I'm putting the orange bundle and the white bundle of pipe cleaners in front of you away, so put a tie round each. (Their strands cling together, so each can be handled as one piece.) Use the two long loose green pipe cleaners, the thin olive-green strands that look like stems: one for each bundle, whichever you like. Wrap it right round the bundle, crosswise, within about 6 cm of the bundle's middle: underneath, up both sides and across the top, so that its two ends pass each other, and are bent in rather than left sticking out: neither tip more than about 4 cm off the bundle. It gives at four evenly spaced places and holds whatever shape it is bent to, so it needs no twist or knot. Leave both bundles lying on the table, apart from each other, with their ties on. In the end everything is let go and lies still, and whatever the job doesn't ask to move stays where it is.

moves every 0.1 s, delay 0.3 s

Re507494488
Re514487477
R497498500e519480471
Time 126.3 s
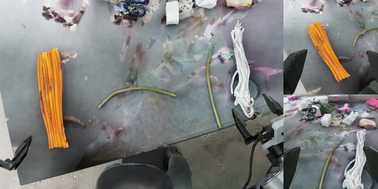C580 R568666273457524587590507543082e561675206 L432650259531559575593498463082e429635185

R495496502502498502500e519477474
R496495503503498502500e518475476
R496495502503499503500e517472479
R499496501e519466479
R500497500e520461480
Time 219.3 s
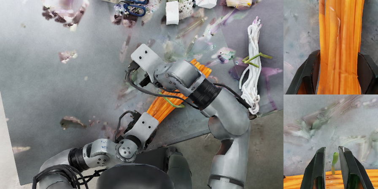C580 R510692298472592526572503569015e547641260 L507709267540574554579501439042e447678233

R501497502
R500497502
R500497502
R499498501
hold
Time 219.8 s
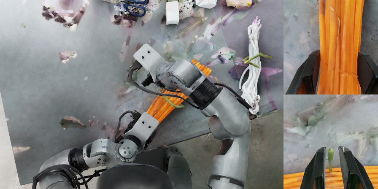C580 R511692298473593525573502568015e547641260 L507709267540574554579501439042e447678233

hold
hold
hold
hold
R498502499
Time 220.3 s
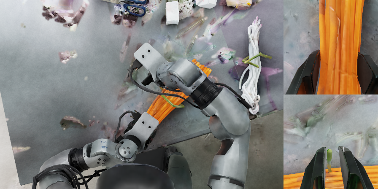C580 R511692298473593526573502568015e547641261 L507709267540574554579501439042e447678233

R496503498
R496503498500500500484
R498503498499500500484
R500502499499501500495
R501502499
R501502499
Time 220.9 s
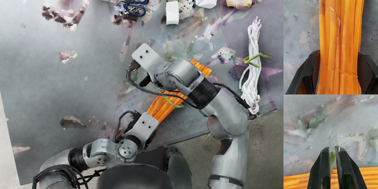C580 R510692298473593526573502568004e547641261 L507709267540574554579501439042e447678233

R500502498
R503498497505499505498
R505495495510498511498
R505491494515497514498
R504490493515496514498
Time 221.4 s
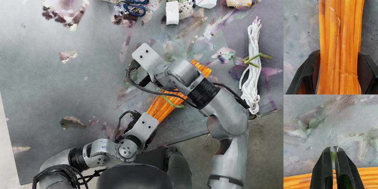C580 R510692298473592527574502568003e548642260 L507709267540574554579501439042e447678233

R502489493516495515498
R503489494517495515498
R503490494517495515498
R503491494517496515498
R503492494517496515498
